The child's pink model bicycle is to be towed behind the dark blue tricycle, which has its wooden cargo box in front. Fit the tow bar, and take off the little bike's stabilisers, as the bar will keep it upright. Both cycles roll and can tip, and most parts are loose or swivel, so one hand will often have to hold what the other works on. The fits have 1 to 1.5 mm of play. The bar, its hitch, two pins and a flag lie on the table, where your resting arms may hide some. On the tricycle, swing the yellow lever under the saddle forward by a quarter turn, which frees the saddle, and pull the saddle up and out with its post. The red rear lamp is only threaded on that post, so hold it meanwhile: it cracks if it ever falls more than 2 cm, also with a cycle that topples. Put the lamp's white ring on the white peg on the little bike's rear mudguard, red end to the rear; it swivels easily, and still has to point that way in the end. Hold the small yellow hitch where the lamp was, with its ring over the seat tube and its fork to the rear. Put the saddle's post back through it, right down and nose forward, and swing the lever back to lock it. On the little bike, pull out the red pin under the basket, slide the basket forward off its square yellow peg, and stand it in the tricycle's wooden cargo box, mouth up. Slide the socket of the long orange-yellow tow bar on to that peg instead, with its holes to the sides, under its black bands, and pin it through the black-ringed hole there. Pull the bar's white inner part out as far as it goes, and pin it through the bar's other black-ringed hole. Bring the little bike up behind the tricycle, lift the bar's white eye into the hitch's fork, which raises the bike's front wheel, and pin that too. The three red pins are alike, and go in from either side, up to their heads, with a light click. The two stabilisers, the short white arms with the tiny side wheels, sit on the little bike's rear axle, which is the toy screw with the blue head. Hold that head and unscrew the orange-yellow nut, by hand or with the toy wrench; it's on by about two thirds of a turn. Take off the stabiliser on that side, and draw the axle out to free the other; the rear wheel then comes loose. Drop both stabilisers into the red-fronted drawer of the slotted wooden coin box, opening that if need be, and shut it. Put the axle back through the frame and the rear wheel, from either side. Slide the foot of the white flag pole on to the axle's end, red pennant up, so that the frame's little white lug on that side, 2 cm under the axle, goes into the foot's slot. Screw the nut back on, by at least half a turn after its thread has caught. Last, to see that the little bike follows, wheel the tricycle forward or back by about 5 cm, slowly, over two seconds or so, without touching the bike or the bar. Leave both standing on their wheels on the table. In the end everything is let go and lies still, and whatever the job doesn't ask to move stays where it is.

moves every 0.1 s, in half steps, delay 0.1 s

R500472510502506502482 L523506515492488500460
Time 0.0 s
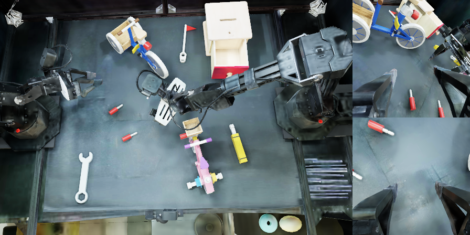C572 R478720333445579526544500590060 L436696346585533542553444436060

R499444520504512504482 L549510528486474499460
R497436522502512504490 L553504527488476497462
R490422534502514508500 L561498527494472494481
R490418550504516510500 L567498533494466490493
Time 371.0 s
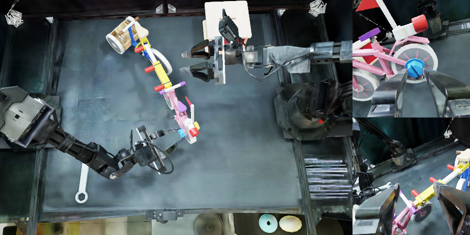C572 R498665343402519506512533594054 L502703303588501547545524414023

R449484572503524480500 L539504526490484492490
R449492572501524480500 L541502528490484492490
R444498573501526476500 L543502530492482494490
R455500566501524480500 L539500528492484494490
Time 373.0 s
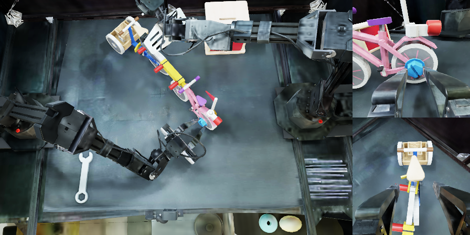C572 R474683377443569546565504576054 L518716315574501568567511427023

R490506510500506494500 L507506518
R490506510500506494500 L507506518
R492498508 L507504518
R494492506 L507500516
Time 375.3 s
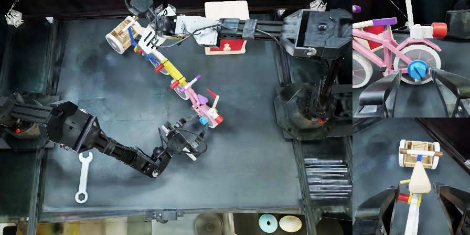C572 R468690380442571540558500582054 L518717318572499570570509429043

R502498510 L458484454
R504498510 L464474456
R502498510 L472468467
R504498510 L475468475
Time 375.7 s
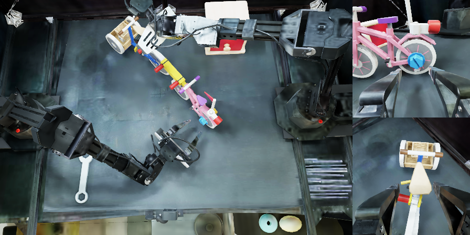C572 R468690380442571540558501582054 L512716312572500570569510429043

R504500508 L479470479
L483472479
L483478479
L485478481
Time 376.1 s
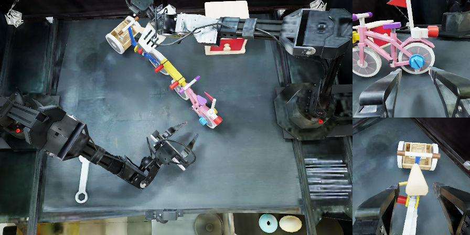C572 R468690382442571541558501582054 L510713310571499570570509429043

L485478479
L485478479
L487482483
L491486488
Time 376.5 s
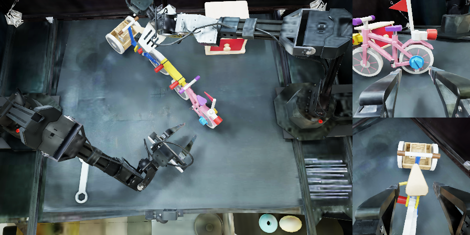C572 R468690382442571541558501582054 L508711308571499570570509429043

L494486492
L494488490
L494488492
L494488492
L496490492
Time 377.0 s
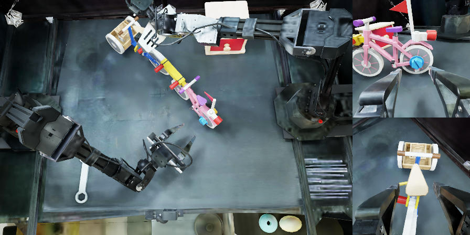C572 R468690382442571541558501582054 L507711307572499570570509429043

L498494494
hold
hold
hold
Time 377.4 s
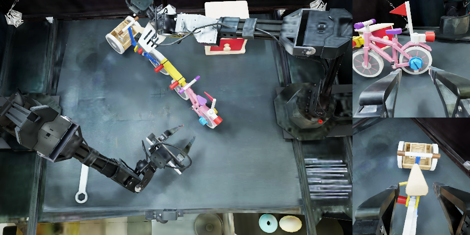C572 R468690382442571541558501582054 L507710306572499569569509428043

hold
R500500498500500500460
R500500498500500498460
R500500500500500498460
R500500498500500500469
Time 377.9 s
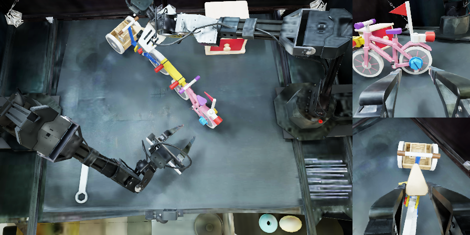C572 R468690382442571541558501582032 L507710306572499569569509428043

R498500500500500500469
R500500500500500500469
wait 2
R500500500500512500490
R500498500500524500490
R502500498502522500490
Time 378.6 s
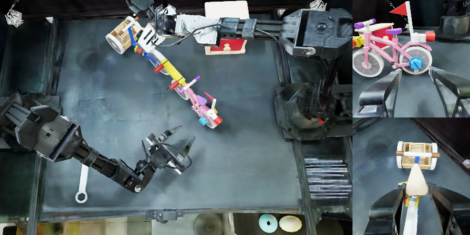C572 R469690382444571543562501579032 L507710306572499569569509428043

R500498496502514500490
R504498494
R504498494
R508500492
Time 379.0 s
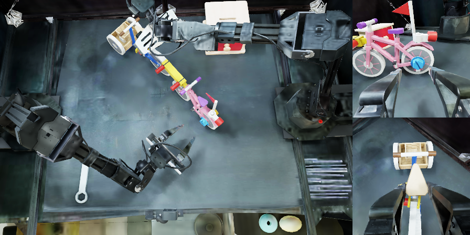C572 R469690381448571547568501573032 L507710306572499569569509428043

R510500490
R513498489
R515500489
R515500487
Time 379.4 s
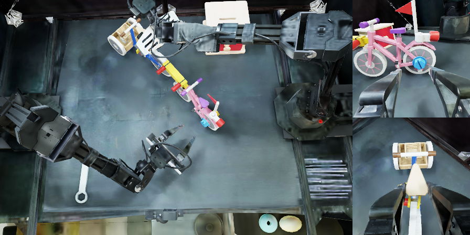C572 R470690380448571548568501573032 L507710306572499569569509428043

R515500487
R515498489
R515500489
R515500489
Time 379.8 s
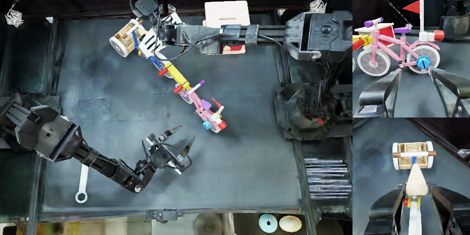C572 R472690378448571548568501573032 L507710306572499569569509428043

R515500487
R515500489
R515498489
R515500489
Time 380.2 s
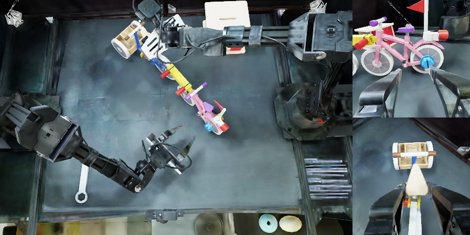C572 R474690377448571548568501573032 L507710306572499569569509428043

R515500487
R515498487
R515500487
R515500489
